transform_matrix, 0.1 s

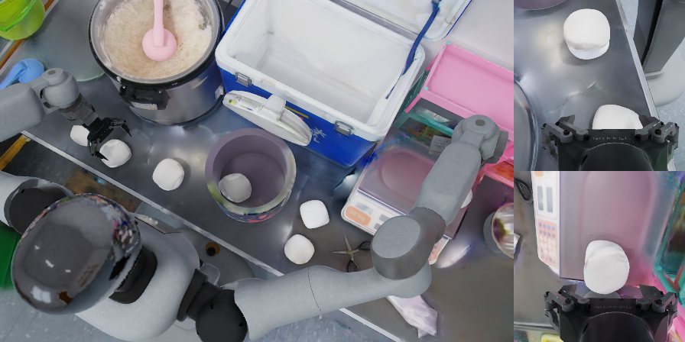R 585 -602 222, 4 -32 -95, 99 11 0, 100. L 243 344 60, -7 -41 -91, -98 18 0, 102. Camera 76 -245 1397, 23 12 -97, 48 -88 0
right matrix: -0.106 0.994 0.036 0.585 0.941 0.112 -0.319 -0.602 -0.321 0.000 -0.947 0.222; gripper: 0.100
left matrix: -0.164 -0.984 -0.075 0.243 -0.896 0.180 -0.406 0.344 0.413 0.000 -0.911 0.060; gripper: 0.102

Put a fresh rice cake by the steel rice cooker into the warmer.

left matrix: -0.154 -0.986 -0.068 0.231 -0.901 0.168 -0.401 0.405 0.407 0.000 -0.914 0.062
